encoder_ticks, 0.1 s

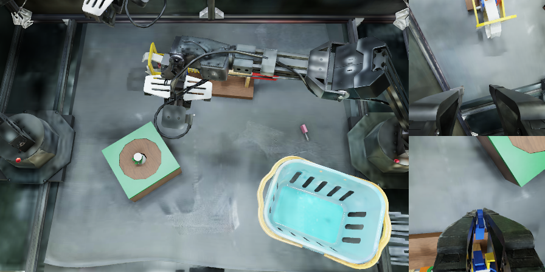R joints -12 39 -34 10 80 -99, 77 80 107, -15 10 -98, 6 99 10, 6. L joints 50 3 4 0 83 68, 288 236 192, -1 1 -100, -95 31 1, 36. Camera -248 -5 862, 32 2 -95, 2 -100 -2
1912,2486,1662,2164,2960,918,6,2618,2082,2092,2048,2994,2817,36

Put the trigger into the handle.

1929,2432,1726,2139,2947,820,0,2617,2088,2078,2047,2992,2468,36
